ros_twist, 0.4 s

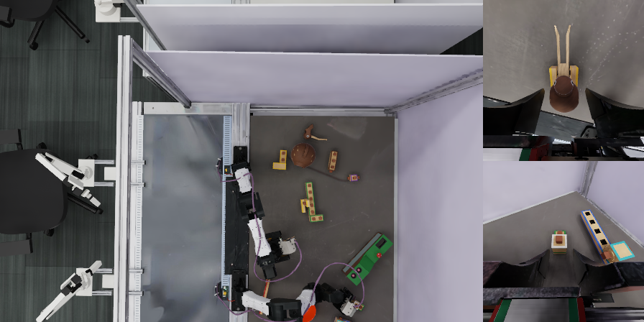R 540 -346 41, 83 -50 -27, -51 -86 1, 50. L 170 -69 61, 47 15 -87, 34 -94 2, 88. Camera 56 289 2009, -3 2 -100, 100 1 -3

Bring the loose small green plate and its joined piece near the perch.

right_twist: {linear: {x: 0.022, y: -0.014, z: -0.007}, angular: {x: 0.00, y: 0.00, z: 0.00}}
right_gripper: {position: 0.050}
left_twist: {linear: {x: 0.000, y: 0.000, z: 0.000}, angular: {x: 0.00, y: 0.00, z: 0.00}}
left_gripper: {position: 0.089}
